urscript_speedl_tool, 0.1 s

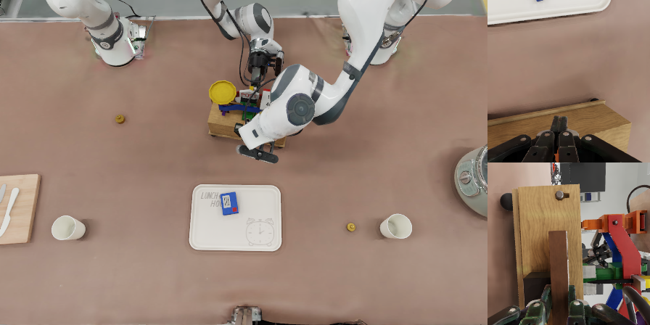R 16 956 584, -14 1 -99, -1 -100 -1, 18. L -13 909 407, -36 91 21, -91 -39 14, 0. Camera 1050, -2 94 33, 100 2 0

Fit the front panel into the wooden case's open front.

speedl(in_tool([-0.001, 0.003, 0.013, 0.00, 0.00, 0.00]), a=5) # right
rq_move(123) # right
speedl(in_tool([0.000, 0.000, 0.000, 0.00, 0.00, 0.00]), a=5) # left
rq_move(255) # left
